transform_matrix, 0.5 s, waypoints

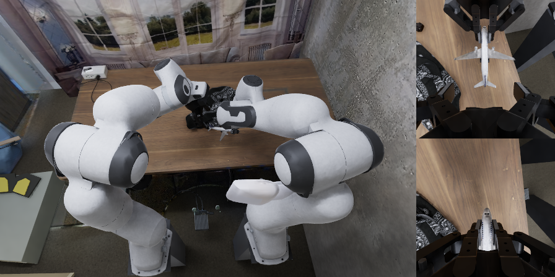R 403 -154 174, 3 12 -99, -97 24 0, 14. L 435 -32 237, -11 -45 -89, -97 24 -1, 85. Camera -200 2 1129, 51 -3 -86, -8 -100 -1
right matrix: -0.240 -0.970 0.034 0.403 -0.963 0.242 0.121 -0.154 -0.126 -0.004 -0.992 0.174; gripper: 0.014
left matrix: -0.216 -0.971 -0.106 0.435 -0.860 0.240 -0.450 -0.032 0.462 -0.006 -0.887 0.237; gripper: 0.085

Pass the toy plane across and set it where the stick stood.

right matrix: -0.244 -0.969 0.034 0.405 -0.961 0.246 0.129 -0.154 -0.133 -0.002 -0.991 0.174; gripper: 0.000
left matrix: -0.214 -0.971 -0.107 0.438 -0.859 0.239 -0.453 -0.036 0.465 -0.005 -0.885 0.238
